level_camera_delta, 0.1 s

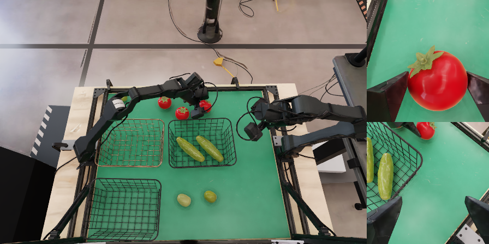R 279 810 383, -30 89 34, 73 -1 68, 79. L 99 991 557, 63 78 0, 7 -5 -100, 68. Camera 1033, -1 90 43, 100 1 0

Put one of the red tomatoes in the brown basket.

R500500500500500500501 L499493500500500500480
